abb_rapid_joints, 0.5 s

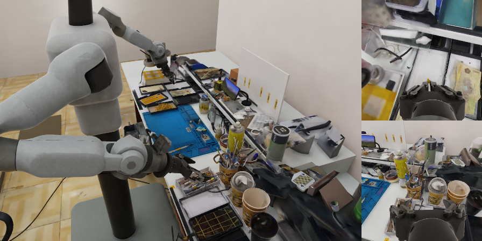R joints 43 -62 -106 137 40 -20 -17, 291 -347 208, 78 19 -60, 25 -97 2, 89. L joints -1 -19 68 -60 -100 31 -2, 495 635 37, 41 11 -91, 28 -96 1, 7. Camera 21 -927 852, 26 78 -57, 95 -32 -1
T_ROB_R: MoveAbsJ [42.8,-61.8,-105.8,136.9,40.2,-19.6,-17.3], vmax, fine, tool0;
T_ROB_R: g_MoveTo 89.4;
T_ROB_L: MoveAbsJ [-1.5,-18.6,67.6,-59.8,-100.4,31.3,-2.5], vmax, fine, tool0;
T_ROB_L: g_MoveTo 7.3;

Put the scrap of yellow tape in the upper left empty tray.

T_ROB_L: MoveAbsJ [0.0,-20.6,68.1,-57.0,-100.4,29.8,-1.2], vmax, fine, tool0;
T_ROB_L: g_MoveTo 2.6;
